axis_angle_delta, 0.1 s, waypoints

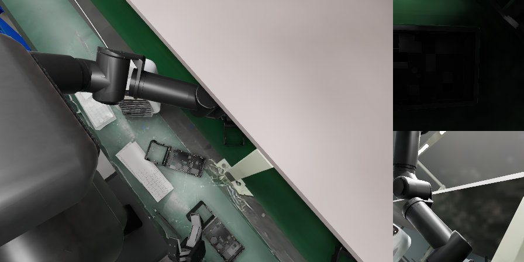R 119 -167 202, 43 77 46, 67 7 -74, 100. L 483 7 12, 18 -2 -98, 77 -62 15, 78. Camera 191 -128 841, 17 21 -96, 78 -63 0

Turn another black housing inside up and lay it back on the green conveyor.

right position: 0.0 0.0 0.0; rotation: 0.17 0.85 0.50 0.5; gripper: 10.0
left position: -0.3 -0.1 0.9; rotation: -0.05 0.08 -1.00 0.1; gripper: 4.6
